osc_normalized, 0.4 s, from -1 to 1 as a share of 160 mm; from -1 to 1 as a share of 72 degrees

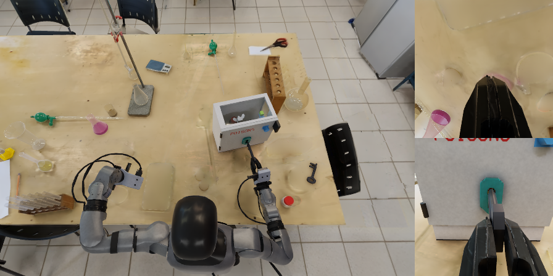R 322 -217 134, 97 23 2, 23 -97 1, 10. L 241 314 152, 26 -2 -97, -92 31 -25, 0. Camera -12 -25 1024, 44 1 -90, 0 -100 -1

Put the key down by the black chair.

[-0.020, -0.004, 0.001, 0.000, 0.000, 0.000, 1.00, 0.000, 0.000, 0.000, 0.000, 0.000, 0.000, 1.00]
